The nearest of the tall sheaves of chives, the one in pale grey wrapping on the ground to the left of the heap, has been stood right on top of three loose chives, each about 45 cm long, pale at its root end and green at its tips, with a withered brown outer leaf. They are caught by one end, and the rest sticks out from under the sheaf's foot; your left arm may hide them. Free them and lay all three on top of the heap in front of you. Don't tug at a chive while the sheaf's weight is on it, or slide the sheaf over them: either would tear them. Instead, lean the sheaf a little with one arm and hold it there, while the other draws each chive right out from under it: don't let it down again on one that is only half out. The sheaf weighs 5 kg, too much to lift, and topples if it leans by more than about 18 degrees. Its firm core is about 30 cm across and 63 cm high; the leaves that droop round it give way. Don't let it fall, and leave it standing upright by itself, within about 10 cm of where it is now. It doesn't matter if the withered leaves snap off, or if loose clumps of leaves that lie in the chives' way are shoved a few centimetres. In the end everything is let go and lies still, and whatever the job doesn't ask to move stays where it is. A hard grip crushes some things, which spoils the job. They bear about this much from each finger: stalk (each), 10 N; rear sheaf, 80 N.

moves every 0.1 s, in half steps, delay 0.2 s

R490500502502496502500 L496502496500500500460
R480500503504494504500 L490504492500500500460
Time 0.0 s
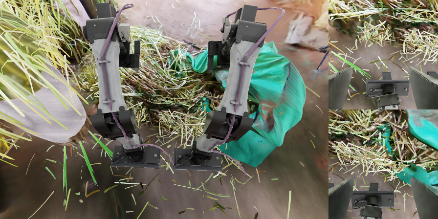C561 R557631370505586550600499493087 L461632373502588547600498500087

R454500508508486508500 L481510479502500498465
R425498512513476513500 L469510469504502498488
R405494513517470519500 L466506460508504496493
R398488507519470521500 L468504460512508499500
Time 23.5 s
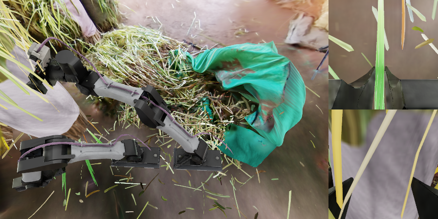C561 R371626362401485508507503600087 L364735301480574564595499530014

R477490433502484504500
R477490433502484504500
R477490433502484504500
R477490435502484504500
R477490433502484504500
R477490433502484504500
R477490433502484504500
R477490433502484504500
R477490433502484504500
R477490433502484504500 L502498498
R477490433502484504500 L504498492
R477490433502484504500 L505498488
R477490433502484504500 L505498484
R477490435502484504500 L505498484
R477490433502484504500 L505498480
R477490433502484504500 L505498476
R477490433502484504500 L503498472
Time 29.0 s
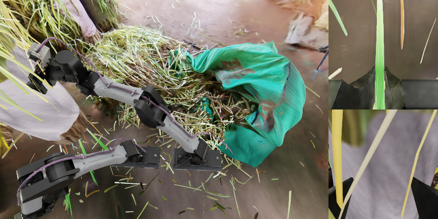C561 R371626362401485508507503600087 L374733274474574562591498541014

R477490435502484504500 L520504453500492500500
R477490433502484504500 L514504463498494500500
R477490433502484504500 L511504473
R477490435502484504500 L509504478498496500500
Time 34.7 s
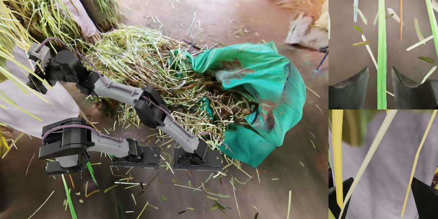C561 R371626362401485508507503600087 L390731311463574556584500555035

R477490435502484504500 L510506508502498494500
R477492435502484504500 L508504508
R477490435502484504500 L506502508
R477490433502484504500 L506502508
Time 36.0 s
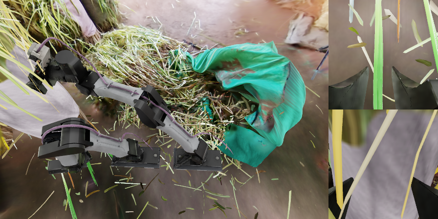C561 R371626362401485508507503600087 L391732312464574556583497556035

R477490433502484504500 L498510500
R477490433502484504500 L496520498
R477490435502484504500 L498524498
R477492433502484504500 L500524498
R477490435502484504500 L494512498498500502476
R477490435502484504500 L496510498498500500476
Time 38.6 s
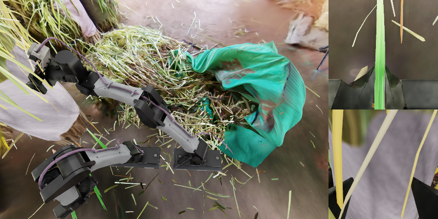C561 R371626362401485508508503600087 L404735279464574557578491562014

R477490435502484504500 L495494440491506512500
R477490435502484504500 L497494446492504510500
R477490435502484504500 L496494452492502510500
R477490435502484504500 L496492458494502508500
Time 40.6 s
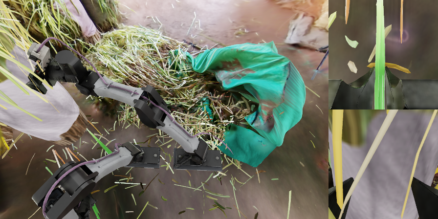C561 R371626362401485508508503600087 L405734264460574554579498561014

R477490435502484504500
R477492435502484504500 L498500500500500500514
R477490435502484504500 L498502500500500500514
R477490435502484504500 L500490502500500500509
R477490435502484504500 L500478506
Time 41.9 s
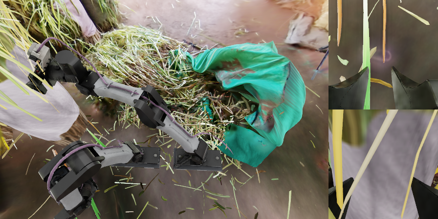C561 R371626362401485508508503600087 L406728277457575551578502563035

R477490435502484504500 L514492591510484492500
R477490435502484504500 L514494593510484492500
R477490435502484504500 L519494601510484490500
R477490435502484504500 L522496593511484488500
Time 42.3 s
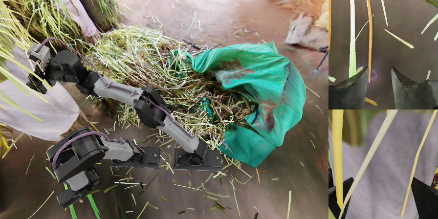C561 R371626362401485508508503600087 L405727289454574549576504565035

R477490435502484504500 L524500585509482488500
R477490435502484504500 L524502577507482488500
R477490435502484504500 L529502571505480486500
R477490435502484504500 L529504565505480486500
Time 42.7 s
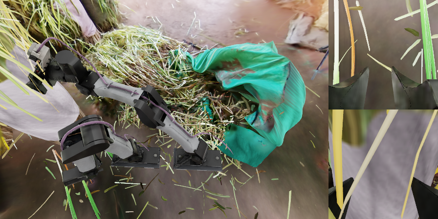C561 R371626362401485508507503600087 L405726303452573549574503567035

R477490435502484504500 L527504559503480488500
R477490435502484504500 L527506555503480488500
R477490435502484504500 L528506551503480488500
R477490435502484504500 L526504547500480490500
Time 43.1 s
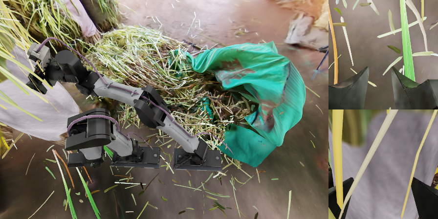C561 R371626362401485508507503600087 L407725315451573548572502569035

R477490435502484504500 L522506543500482490500
R477490435502484504500 L518506541500482492500
R477490435502484504500 L506516534498482494500
R477490435502484504500 L505524526498484492500
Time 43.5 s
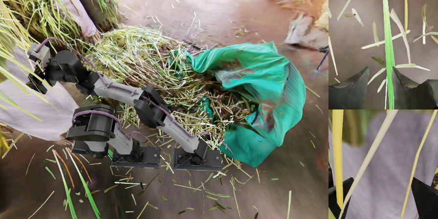C561 R371626362401485508507503600087 L408725324451573548570500571035

R477492435502484504500 L509532514497486488500
R477492435502484504500 L502526508498488492500
R477490435502484504500 L490518510498490498500
R477490435502484504500 L486514509498492500500
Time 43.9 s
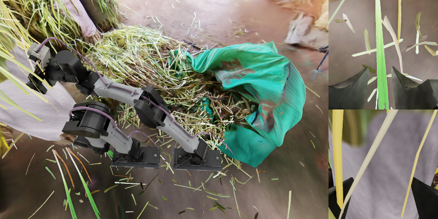C561 R371626362401485508507503600087 L409728329452575546567499574035

R477492435502484504500 L488512509498494500500
R477490435502484504500 L488512507
R477490435502484504500 L490512508
R477492435502484504500 L492512508
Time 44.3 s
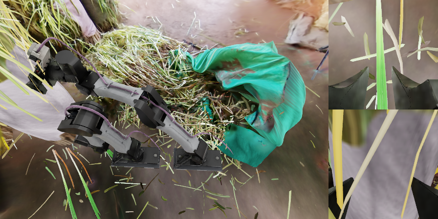C561 R371626362401485508507503600087 L407731330451575545566498575035

R477490435502484504500 L496508504
R477490435502484504500 L498504502
R477490435502484504500
R477490435502484504500
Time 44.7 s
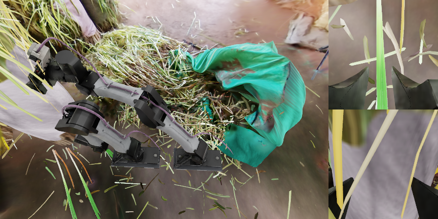C561 R371626362401485508507503600087 L406732331451575545566498575035

R477492435502484504500
R477490435502484504500
R477490435502484504500
R477490435502484504500
R479490435502484504500
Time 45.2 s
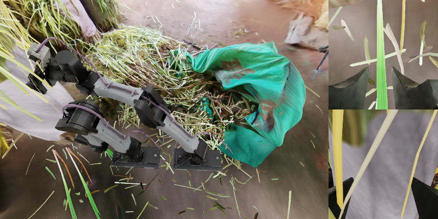C561 R371626362401485508507503600087 L405732331450575544565499576035

R477490435502484504500
R477492435502484504500
R477492435502484504500 L502512500
R479490435502484504500 L502522502
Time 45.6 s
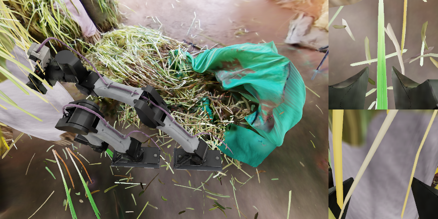C561 R371626362401485508507503600087 L405732331450575543564499576035

R477490435502484504500 L506526500
R477492435502484504500 L506522500
R479490435502484504500 L500510500500498498476
R477492435502484504500 L504508498500498496476
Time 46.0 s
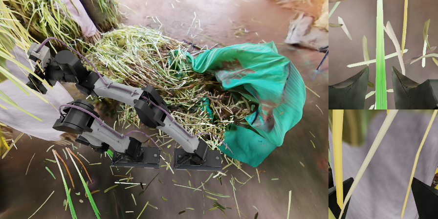C561 R371626362401485508507503600087 L405735331450575543565499576035

R477490435502484504500 L506508498498498496485
R477490435502484504500 L508508496
R479490435502484504500 L506508496
R477490435502484504500 L508508496
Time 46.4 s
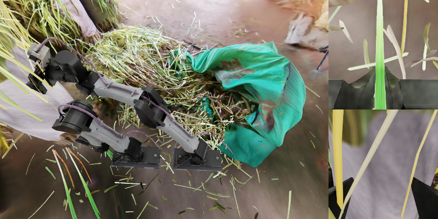C561 R371626362401485508507503600087 L405735332449574544564499577013

R477492435502484504500 L510506492498502496500
R477492435502484504500 L513504489
R477492435502484504500 L517500477498506496500
R477490435502484504500 L524496469498510496500
R477490435502484504500 L524492459498518498500
R477490435502484504500 L524492455496526500500
R479490435502484504500 L522490459498534504500
R479490435502484504500 L514486463500540508500
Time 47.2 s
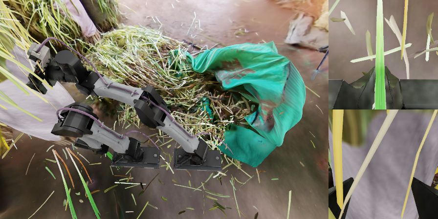C561 R371626362401485508507503600087 L407735328453576545566497575013

R477492435502484504500 L508484468500544510500
R477492435502484504500 L499480470501544514500
R477492435502484504500 L495476474501546518500
R477492435502484504500 L489472473501546520500
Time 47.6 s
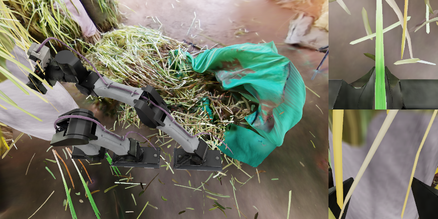C561 R371626362401485508507503600087 L412735321464578552576492565013

R477492435502484504500 L483466477503544524500
R479492435502484504500 L475460479505542526500
R479490435502484504500 L475454481505540526500
R477492435502484504500 L479450481507540524500
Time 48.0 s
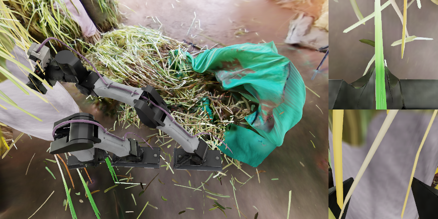C561 R371626362401485508508503600087 L415733315477578558587490549013

R477492435502484504500 L475448479507536526500
R479492435502484504500 L471448479505534528500
R479490435502484504500 L471456485505528526500
R477492435502484504500 L473464489505522524500
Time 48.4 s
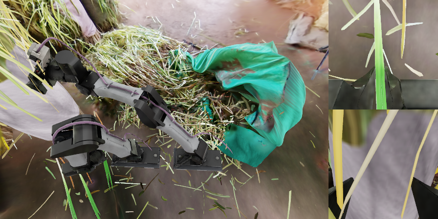C561 R371626362401485508508503600087 L416729313486577562593488535013

R477492435502484504500 L474474493505514520500
R479492435502484504500 L478478497505508518500
R477492435502484504500 L482480499505504514500
R477492435502484504500 L484480499505502512500
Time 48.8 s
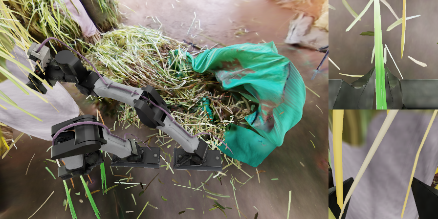C561 R371626362401485508508503600087 L415726311489576563596493525013

R477492435502484504500 L484480501505500512500
R479492435502484504500 L484480501506500510500
R477492435502484504500 L486484501506500508500
R477492435502484504500 L492490502506500504500
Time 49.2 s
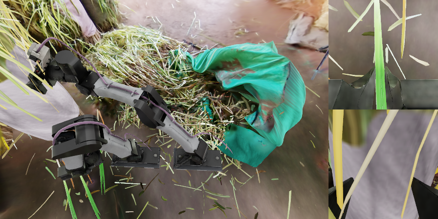C561 R371626362401485508508503600087 L414725311488576564597496524013

R477492435502484504500 L494494502
R477492435502484504500 L498498502
R479492435502484504500
R479490435502484504500
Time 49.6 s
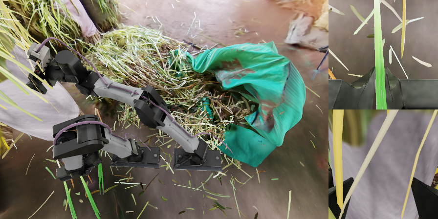C561 R371626362401485508508503600087 L413723311485574566597498524013

R477492435502484504500
R479492435502484504500
R481492435502484504500
R485494435502484504500
R493498436502484504500
R501504436500484502500
R513508437500484500500
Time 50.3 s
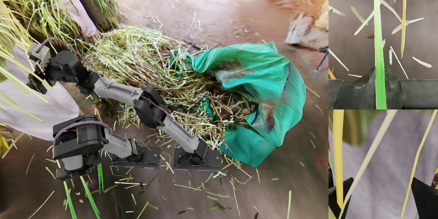C561 R371626362402484508507503600087 L413723311485574566597498524013

R519510439500484498500
R523514443498484498500
R525514447498482498500
R526514451498482498500
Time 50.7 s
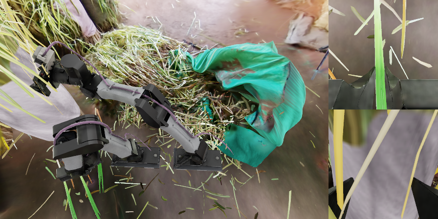C561 R374627360402482508508502600087 L413723311485574566597498524013

R526514453498484498500
R528514457498484498500
R528514459498486500500
R530514463498486500500
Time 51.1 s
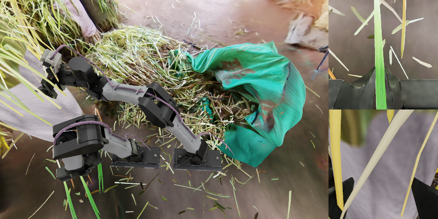C561 R380630359402483506506501600087 L413723311485574566597498524013

R530514467496488500500
R530514469496488500500
R529512473496488500500
R529512475498490500500
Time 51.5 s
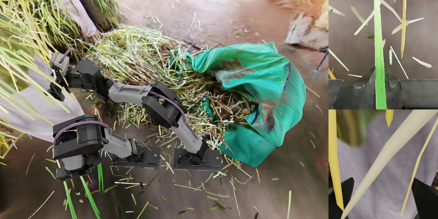C561 R385633358402483505504501600087 L413723311485574566597498524013

R529510479498490500500
R527510481498492500500 L500494504
R527508485498494500500 L500486510500500502500
R525504487 L499468526502500506500
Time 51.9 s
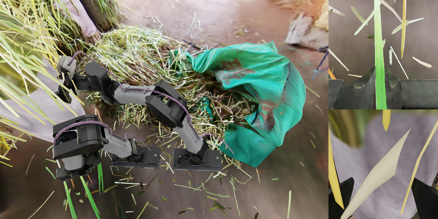C561 R391636356401483502502502600087 L413723311485574566597498524013

R527504489 L502454540504500506500
R537502490 L513444561508500502500
R545486490 L523444571510500498500
R541460490504496508500 L525458561510500494500
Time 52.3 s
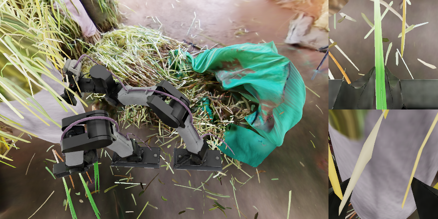C561 R394641355401486502501504600087 L409717313480574565597506523013

R560440499505498512500 L531462564510500492500
R578442500506500510500 L537464568510500490500
R568450499504500508500 L535474556510500490500
R572450505502502506500 L536478552511500488500
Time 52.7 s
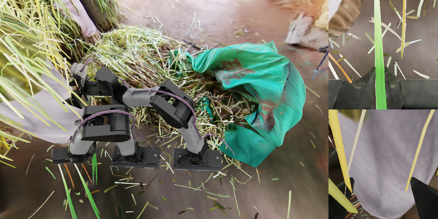C561 R402643354401487501500505600087 L410707323479571567597510521013

R578454510498504502500 L541484554509502486500
R578458512496504500500 L540486552507502488500
R579452520494510498500 L538488548505502488500
R581456524490514492500 L538492548505502486500
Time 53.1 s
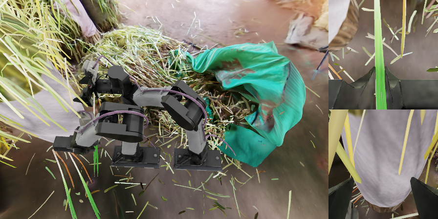C561 R411641356401489503503506600087 L412702330480569569598509519013

R575460524490514492500 L534496542503502488500
R577456530492516494500 L530496539501500488500
R581460532490520492500 L528498539498500490500
R577466532490520492500 L526500535496500490500
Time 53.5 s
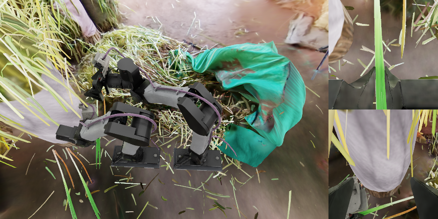C561 R423639360401498511511513599087 L416698338484568572598507516013

R579464532490522492500 L524498535496500490500
R583466532490524490500 L522498537496500490500
R577464532492522492500 L516494537496500494500
R579456532494524494500 L512490541496500496500
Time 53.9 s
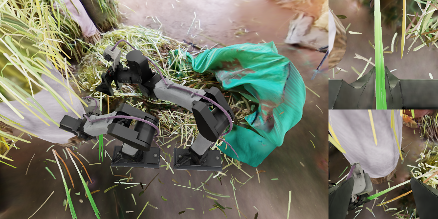C561 R435639365403510520522520595087 L420697344488569572599503513013

R581452532496526494500 L506486544496498496500
R577446532498524496500 L502484542
R579438532502526496500 L500484544496498498500
R583440530500526494500 L504486546494498498500
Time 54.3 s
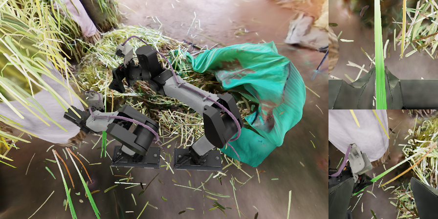C561 R449641369408524530536528589087 L423696351492570571599501510013

R577444528502524494500 L502488548494498498500
R579442528504524494500 L502492548494496498500
R583446524502524492500 L504494550494496496500
R581448522504524492500 L504494550494496496500
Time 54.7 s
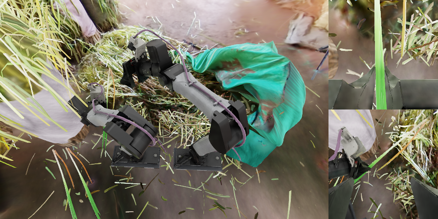C561 R462640373415535540550531581087 L425693358494571570600500508013

R583446522506524490500 L503494556494494498500
R585448518505524488500 L503494560494494498500
R581450518506524490500 L503494558494494498500
R583450516506524490500 L505494560494494500500
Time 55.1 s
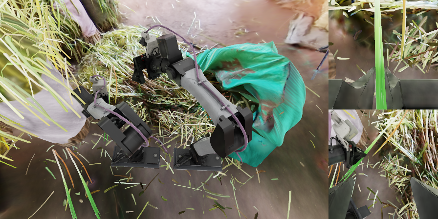C561 R475640375425546547563533570087 L427692366496572569600499507013

R588454512505526488500 L507496568494494500500
R584454512507524488500 L507496566494494500500
R584454510507524486500 L509498570494492500500
R590456506505524486500 L510498577494492502500
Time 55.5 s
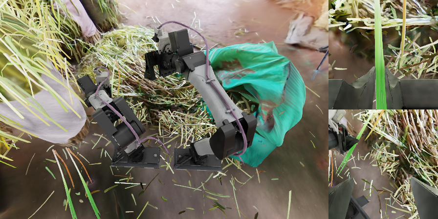C561 R489639376436556553575531558087 L429690376498574568600498506013

R584456506505522486500 L510500575494492502500
R584458506505522486500 L512502577496490502500
R582460504505522484500 L516504581496490502500
R584466504503522484500 L520504583496490502500
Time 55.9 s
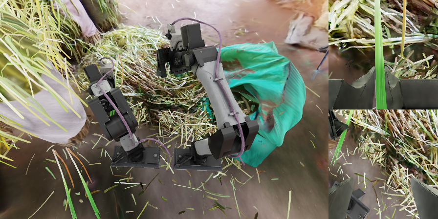C561 R503637376448564556585528545087 L432690387498575566600498506013

R582470504501522482500 L522506585496490504500
R582474504501522482500 L522508585496490504500
R584480506499522482500 L524508589498490504500
R560482507501514486500 L513508563498490504500
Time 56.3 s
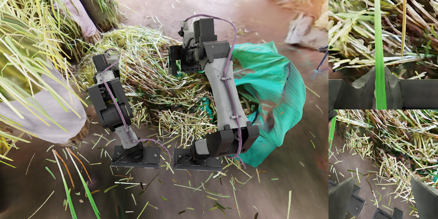C561 R516634374461571559592523532087 L437689400497576564600498506013

R560482507501514486500 L517510561498490504500
R566482501499516484500 L521512569498490504500
R582482500495520482500 L530514584498490504500
R562482503499514486500 L523516561498492502500
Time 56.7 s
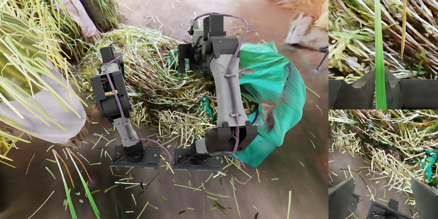C561 R526634374472576558596518522087 L441689411496577564600499508013

R564484503499514484500 L523518557498490504500
R570484497497516484500 L525518565498490504500
R584482496495520482500 L536520580498490504500
R564484499499514484500 L529522557496492504500
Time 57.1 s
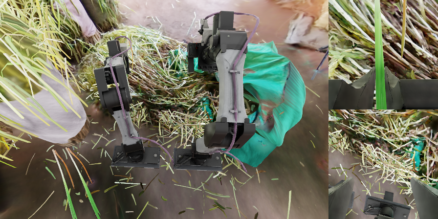C561 R536633372483581556599513511087 L445690421495576565600499509013

R558486499499512484500 L527522555496490504500
R560486495497512484500 L527520563498490504500
R568486495497516484500 L534520578500490504500
R560488499497512486500 L540524578498490502500
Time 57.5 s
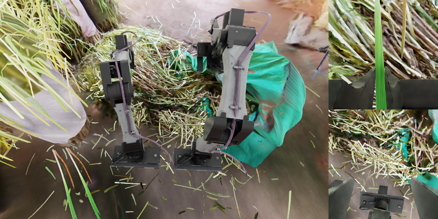C561 R547632371494585552600507500087 L451691433493576565599499511013

R548488498499510488500 L540526576498490502500
R534488500500506490500 L533524568500490502500
R524486499502502492500 L525528559500490504500
R516486501502500494500 L518532551500490504500
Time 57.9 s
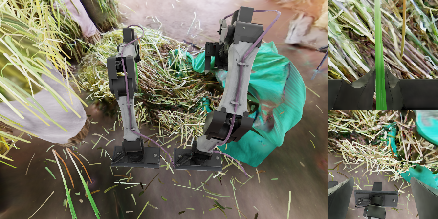C561 R554633370502587549600502493087 L458692446493576565599498513013

R512488503504500494500 L514534545498492504500
R510488502504500496500 L513534531498494504500
R508490502 L509536526498494504500
R508490502 L507536522498494504500
